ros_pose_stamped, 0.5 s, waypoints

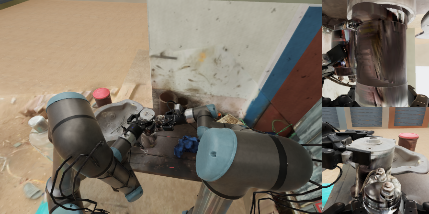R 506 8 200, 10 87 -49, 99 -12 -1, 57. L 506 72 264, 92 -39 -7, 39 92 -1, 80. Camera -84 -32 925, 70 4 -71, 6 -100 1
right_pose: {position: {x: 0.5061, y: 0.0080, z: 0.1996}, orientation: {x: -0.645, y: -0.572, z: -0.377, w: 0.339}}
right_gripper: {position: 0.0565}
left_pose: {position: {x: 0.5064, y: 0.0722, z: 0.2642}, orientation: {x: 0.142, y: 0.716, z: -0.138, w: 0.669}}
left_gripper: {position: 0.0802}

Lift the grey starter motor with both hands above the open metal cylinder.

right_pose: {position: {x: 0.5063, y: 0.0081, z: 0.1994}, orientation: {x: -0.645, y: -0.572, z: -0.378, w: 0.339}}
right_gripper: {position: 0.0876}
left_pose: {position: {x: 0.5064, y: 0.0720, z: 0.2643}, orientation: {x: 0.142, y: 0.717, z: -0.137, w: 0.669}}
left_gripper: {position: 0.0876}
